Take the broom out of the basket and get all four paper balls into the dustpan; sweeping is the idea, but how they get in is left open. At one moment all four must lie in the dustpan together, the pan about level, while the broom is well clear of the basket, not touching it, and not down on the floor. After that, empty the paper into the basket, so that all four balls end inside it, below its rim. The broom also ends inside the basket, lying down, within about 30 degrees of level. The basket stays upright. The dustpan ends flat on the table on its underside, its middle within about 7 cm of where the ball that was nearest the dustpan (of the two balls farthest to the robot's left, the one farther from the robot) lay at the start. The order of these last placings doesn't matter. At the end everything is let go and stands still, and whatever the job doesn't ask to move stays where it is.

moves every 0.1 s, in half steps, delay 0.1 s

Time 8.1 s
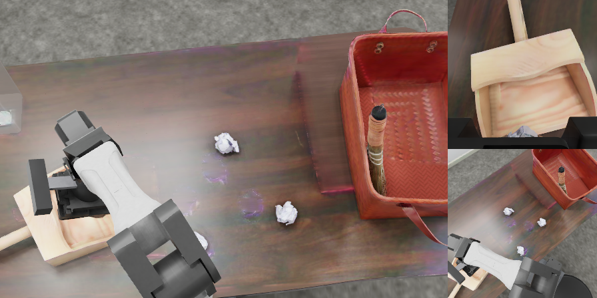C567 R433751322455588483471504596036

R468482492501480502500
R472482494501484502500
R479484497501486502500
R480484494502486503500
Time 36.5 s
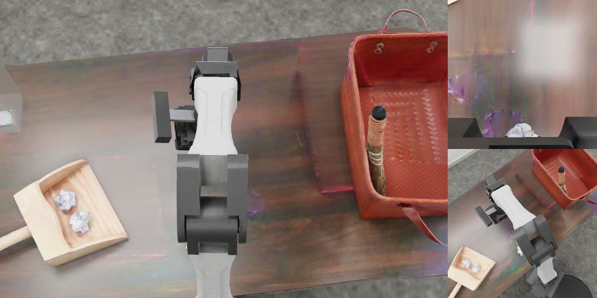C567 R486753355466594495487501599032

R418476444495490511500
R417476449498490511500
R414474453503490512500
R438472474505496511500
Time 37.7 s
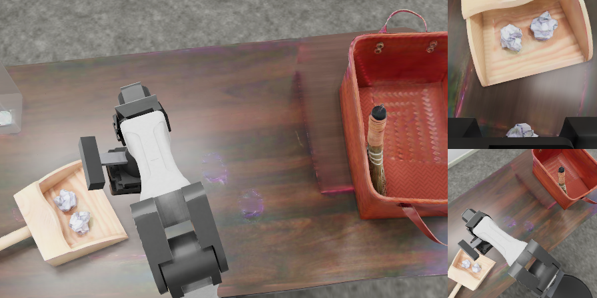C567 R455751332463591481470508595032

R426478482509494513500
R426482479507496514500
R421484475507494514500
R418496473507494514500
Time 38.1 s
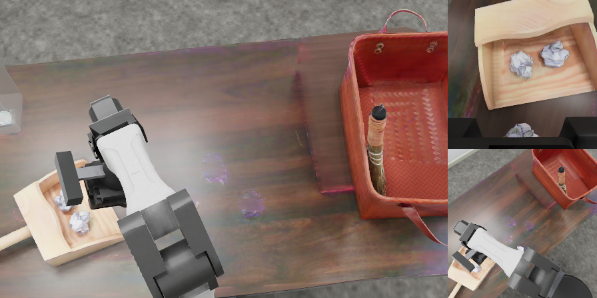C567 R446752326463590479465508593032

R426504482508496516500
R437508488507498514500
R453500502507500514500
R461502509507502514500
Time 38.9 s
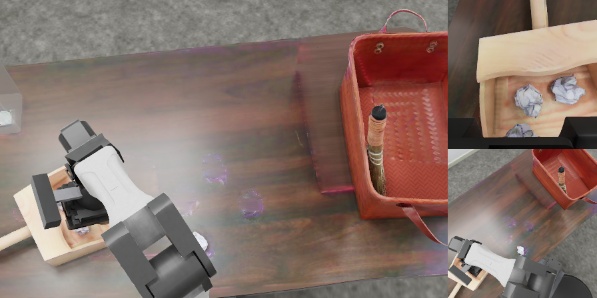C567 R435757320460589479461504592032

R476510506503500508500
R477512505502500506500
R479516504500500507500
R481518503
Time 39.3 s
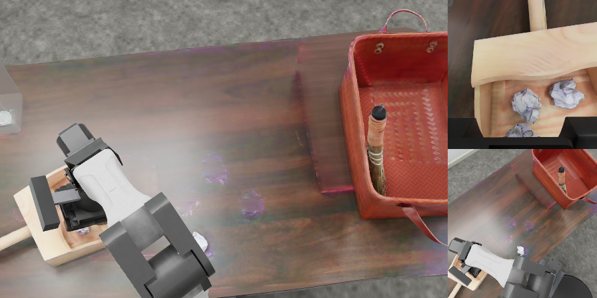C567 R433759320459589480461503592032

R482514502
R481506503
R482502505502498506500
R482500505
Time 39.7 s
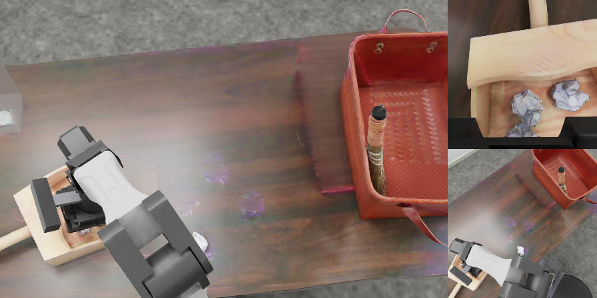C567 R433761320459589480461503592032

R483500504
R483500504
R486500504
R489498505
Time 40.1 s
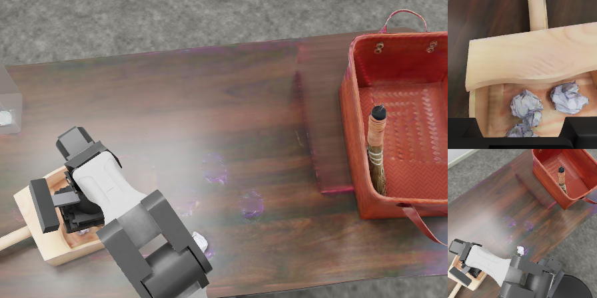C567 R432761320458589480461502592032

R493496504
R495494503
R495496503
R498496504
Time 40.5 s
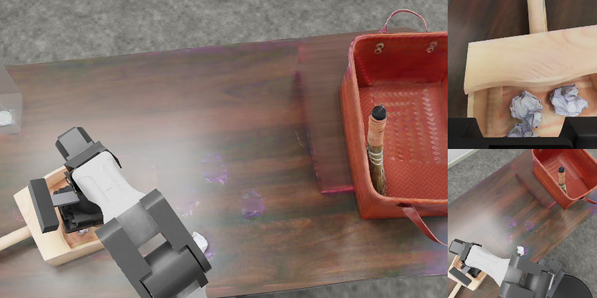C567 R431761320457588480460502592032

R498496504
R498496504
R498496504
R498496504
R498496504
R499496503
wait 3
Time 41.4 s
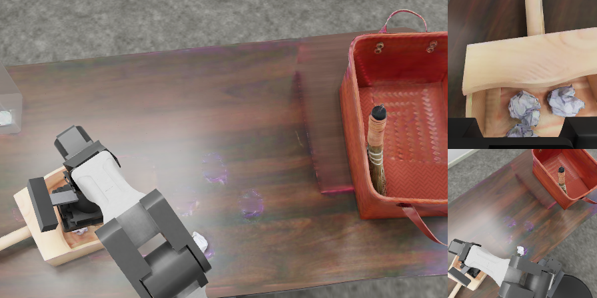C567 R431761321457588480460501592032

R502500499499502498515
R502500499499502498515
R502500499499500498509
hold
hold
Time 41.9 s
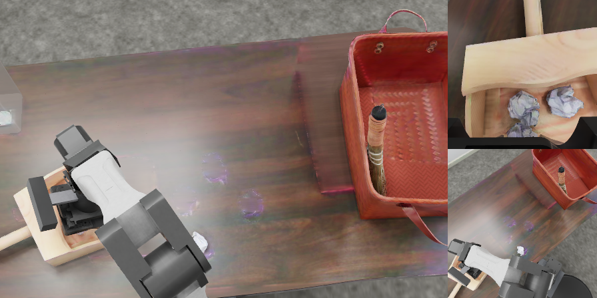C567 R431761321457588480461501592047

R503502498
R503502498
R506492498
R511482498
R525460498
R539440498499502498500
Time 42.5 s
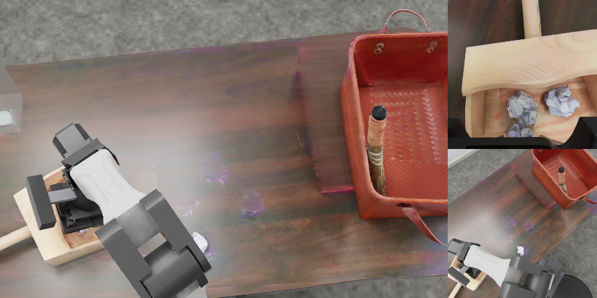C567 R431759321457588480461502592047

R561434491502504499500
R582430490504506499500
R578442487504504499500
R586470475499504496528
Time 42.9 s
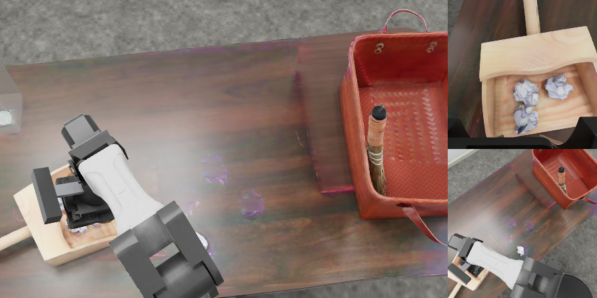C567 R437751322456588482464501593047

R595494462497504492528
R608504453496506491517
R584502464498504494500
R580500469501502494500
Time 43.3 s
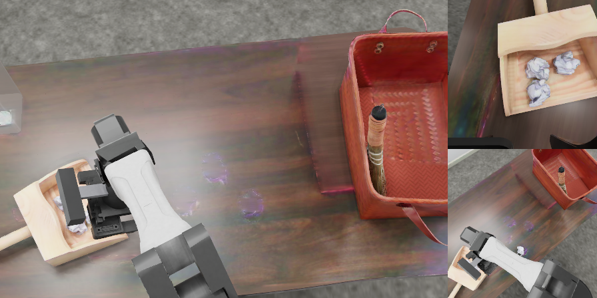C567 R449748318456588483468502595075

R584502471503502493500
R602506462502504492500
R583504467502502492500
R582506465502502492500
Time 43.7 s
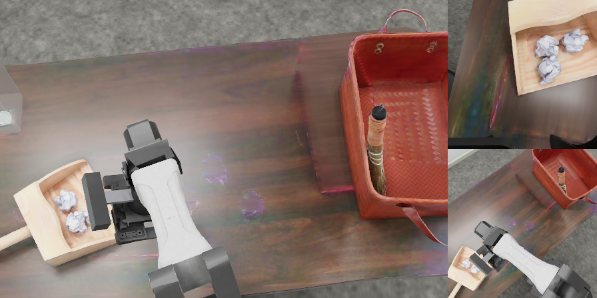C567 R462748315457589486473502596075

R585508466502500492500
R596510461501504490500
R580506465501502490500
R566506466502498492500
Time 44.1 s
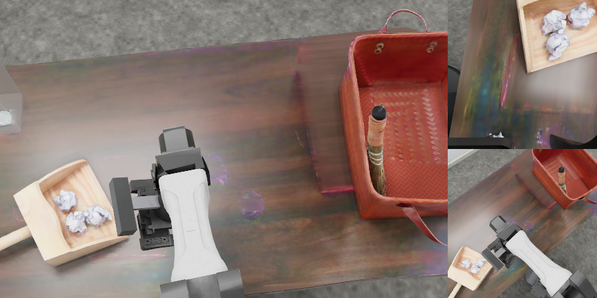C567 R473748312458590489478502598075

R557508467500496493500
R556508468500498493500
R550508470500498493500
R542508470500496493500
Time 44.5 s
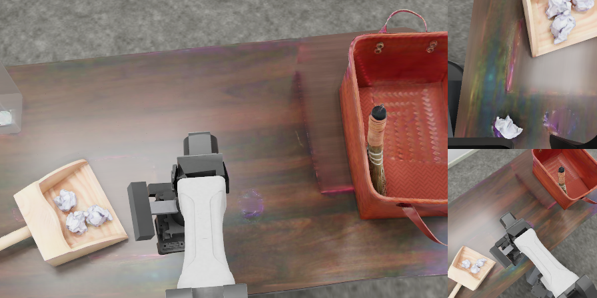C567 R479748311458590490479501598075

R536508471498496494500
R532508472498498494500
R530506473
R532508472
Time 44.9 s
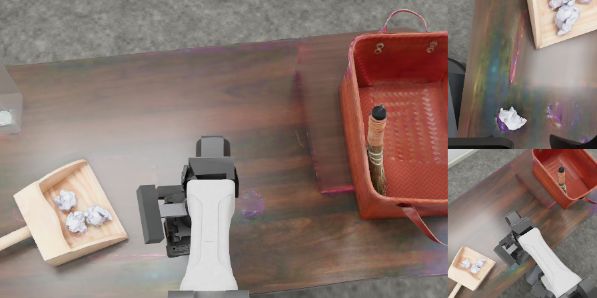C567 R482748310459591491479501598075

R530506473
R524508475
R518506476
R515506478
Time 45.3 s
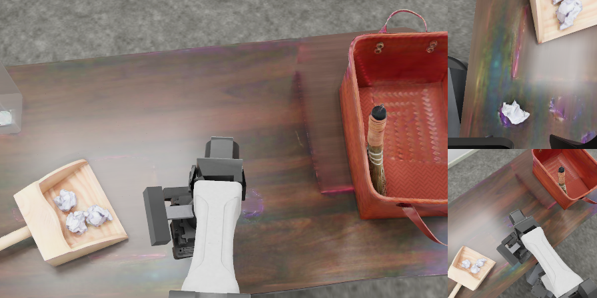C567 R485748310459591491479500598075

R515506478
R513506480
R513506480
R510506482
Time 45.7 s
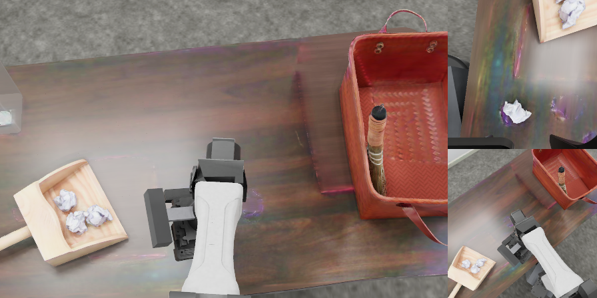C567 R486748309460591491479501598075

R507502488
R504502495
hold
hold
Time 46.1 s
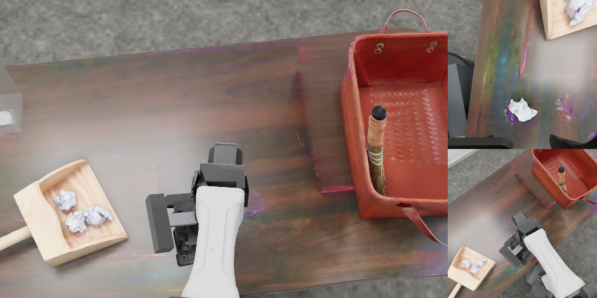C567 R487749307461592490478502598075

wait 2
R487528499500502500495
R475554498500502500495
R471562500503502501495
R469556515507502500500
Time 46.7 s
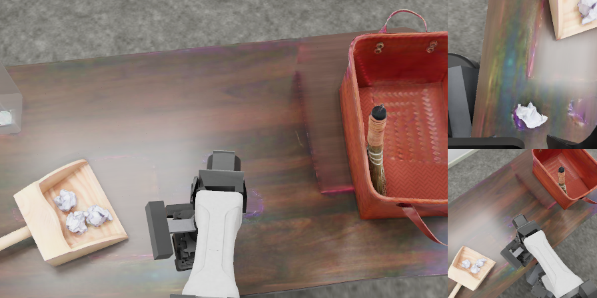C567 R485754303461591485478506597068

R469552530513504501500
R473544532511504502500
R477538527508506502500
R483528521504506502500
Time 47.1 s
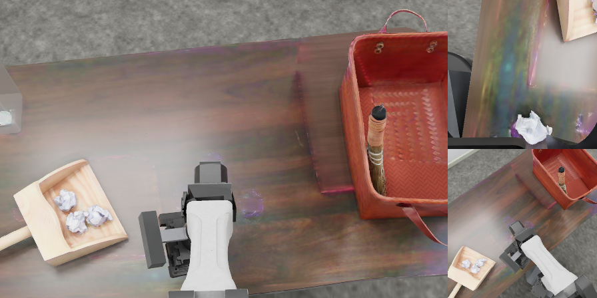C567 R483761303462592488477504597065

R483518518504504502500
R486510519504504502495
R487508516502504503495
R487508513502502503495
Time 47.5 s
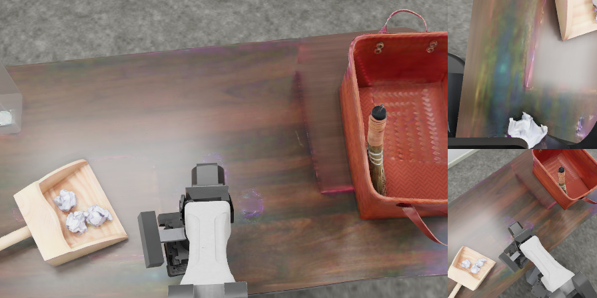C567 R482763304462592489478502598056

R488508510501502502495
R489506509501502502495
R493502507499502503495
R495502503499502503495
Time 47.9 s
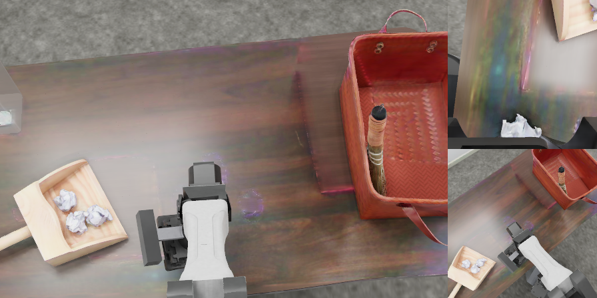C567 R481764305463592490479502598052

R494500502499500503495
R497498502502500503495
R497498502501500502495
R498498501501500502495
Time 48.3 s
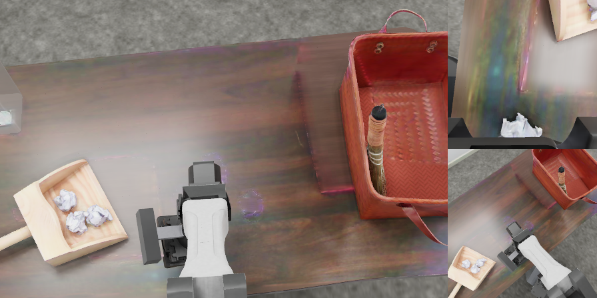C567 R480764305462592490480502598034

R500498500500500500495
R500498500500500500495
R500498500500500500495
R500498500500500500495
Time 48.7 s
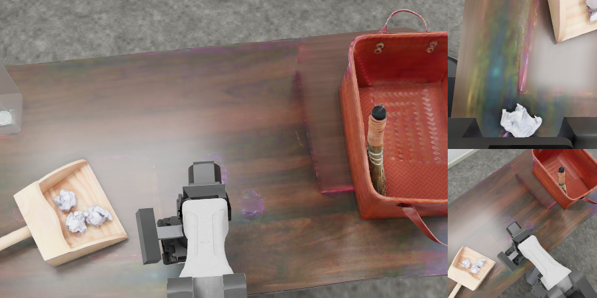C567 R480764305461592490480502598032

R500498500500500500495
R500498500500500500495
R500498500500500500495
R500498500500500500495
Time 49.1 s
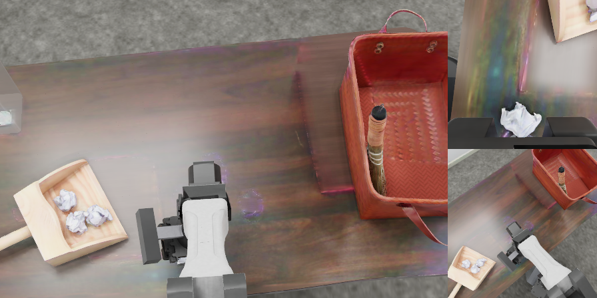C567 R480764305461592490480502598016

R500498500500500500495
R500498500500500500495
R500498500500500500496
R500498500500500500495
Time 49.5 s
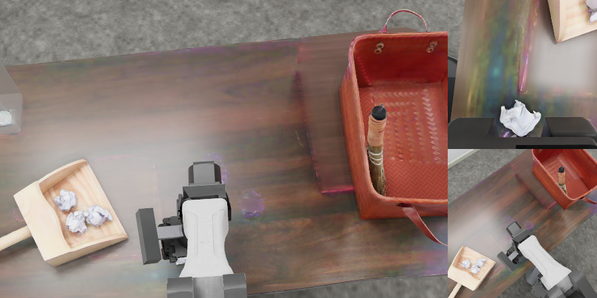C567 R480764305461592490480502598009

R500498500500500500496
hold
hold
hold
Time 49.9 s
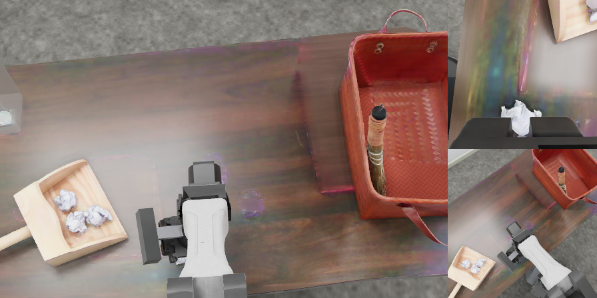C567 R480764305461592490480502598000

R500498500500500500508
hold
R498488501
R497476502
R485452510
R474434515501498502500
R450426523499496503500
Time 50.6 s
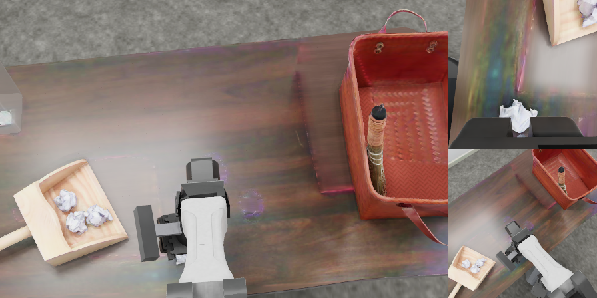C567 R478759307461592491478501598000

R434428527497496502500
R422450527493496504500
R422476527489498502500
R428496526487498502500
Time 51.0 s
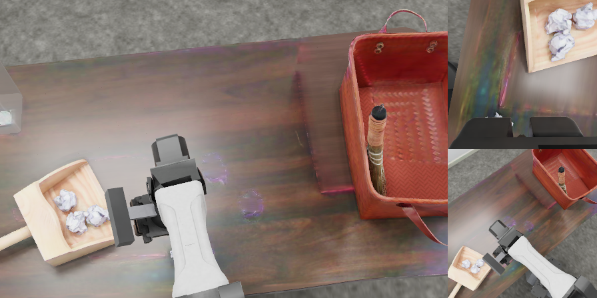C567 R468748313460591492473497596000

R426502529488498500500
R423500539492498503500
R420500545496498505500
R444504535
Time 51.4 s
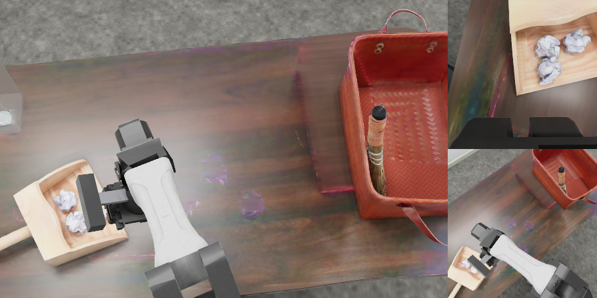C567 R456748317460590485469502595000

R441506538501500504500
R435506543501498504500
R418506554501494504500
R436506542
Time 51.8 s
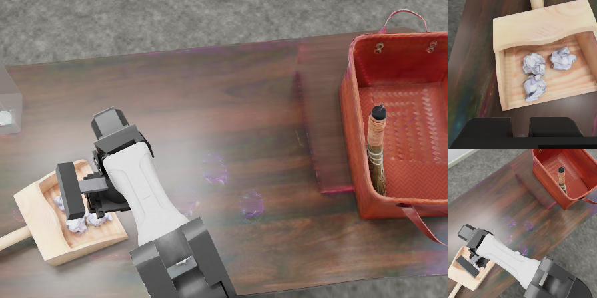C567 R445747323459590482466503594000

R436508542501496504500
R434512541499496503500
R424516545499496503500
R429530534498496504500
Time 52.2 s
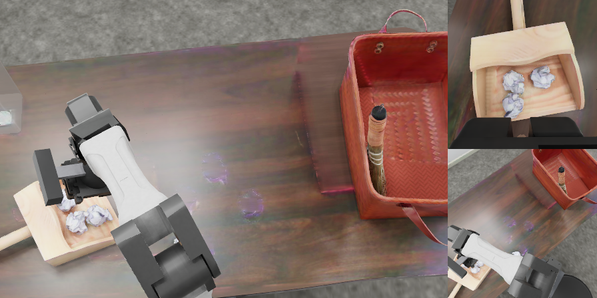C567 R436747329458589482463501593000

R440540525497496502500
R449544524
R462534522
R470532520
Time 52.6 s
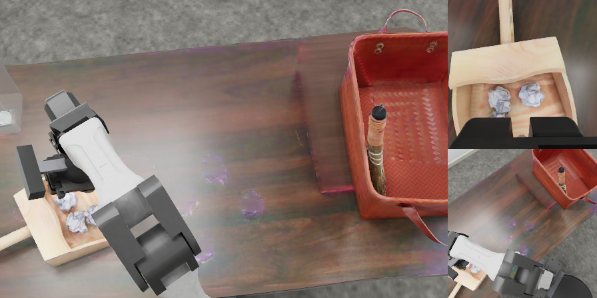C567 R428752331459588479461504592000

R476532518
R478538517
R478540514
R482542509
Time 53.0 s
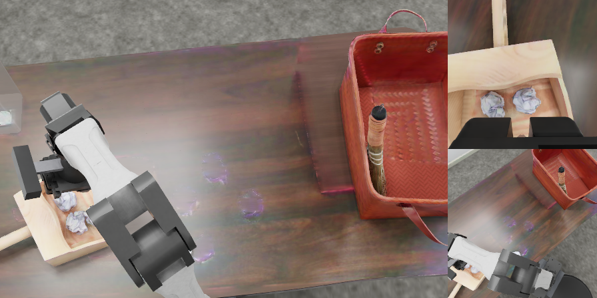C567 R425754332458588480461503592000

R487538506
R491540504
R493544500
R495550496
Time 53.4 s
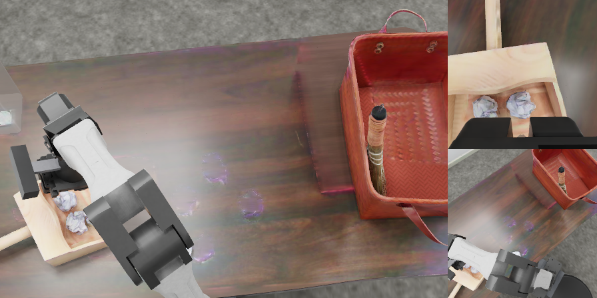C567 R423755334456588481461500592000

R497546495
R498540497
R499534498
R499532498
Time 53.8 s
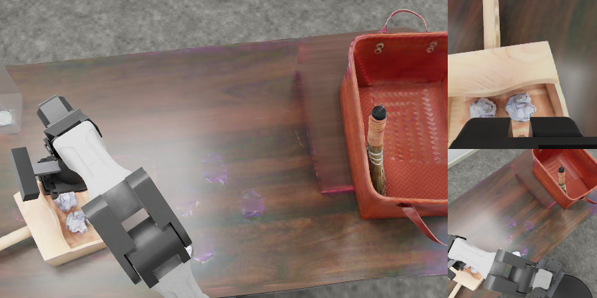C567 R423757333456588481461501592000

R501532497
R501532497
R501528494
R501516497
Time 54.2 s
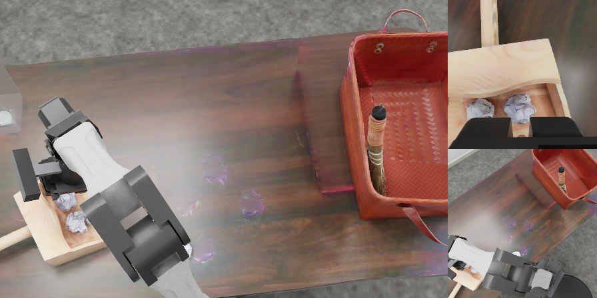C567 R423760333457588480461502592000

R498504501
R498498504
hold
hold
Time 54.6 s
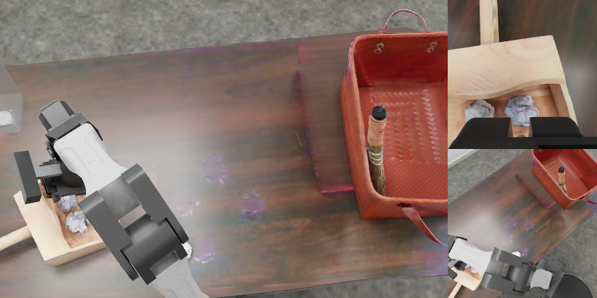C567 R423761333457588480461502592000

hold
R504486502501500502540
R507474503501500502540
R520450501500502500528
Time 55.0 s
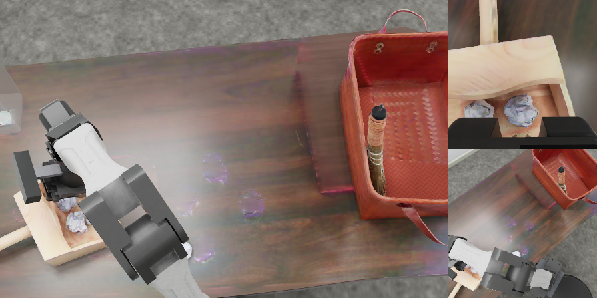C567 R423761333457588480461502592023

R532426498502506499507
R553414487502514496532
R572406482504524495533
R570422483504524495522
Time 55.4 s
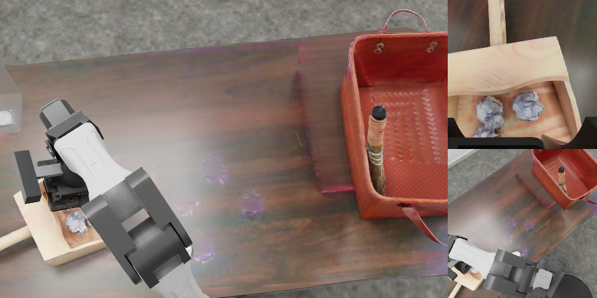C567 R425756331457588480463503593063

R585456466500530488500
R592484454496534483500
R595492452498538482500
R593484463503540483500
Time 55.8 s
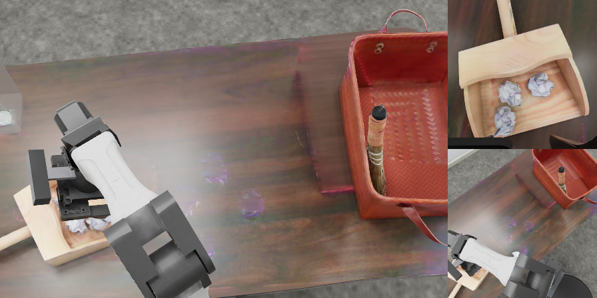C567 R437751323459590484477507597075

R590478472507542486500
R583480477510540489500
R586484475508542487500
R587486472510542486500
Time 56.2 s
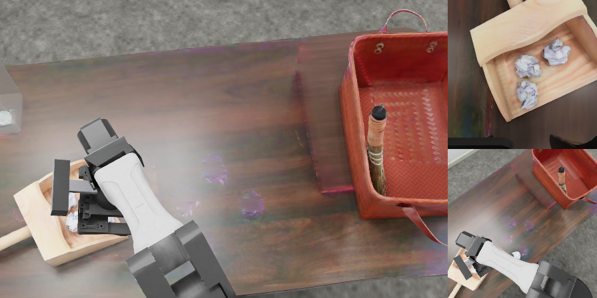C567 R449750316462592491495508600075

R585488473510540486500
R587488472510542486500
R586488470507542486500
R583490470506540487500
